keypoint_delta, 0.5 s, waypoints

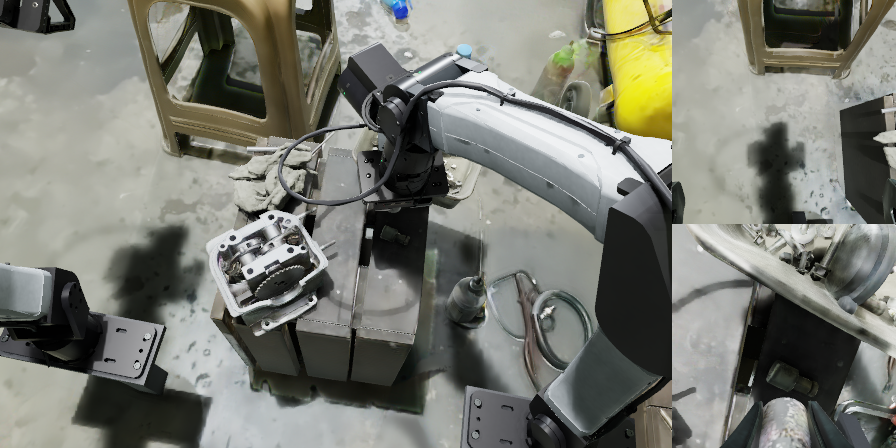R 76 615 341, -2 99 12, 99 1 11, 22. L -336 399 450, 8 88 46, 98 1 -19, 98. Camera 701, 0 90 45, 100 0 0

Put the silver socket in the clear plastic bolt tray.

R490499588534501510489500492 L500500500
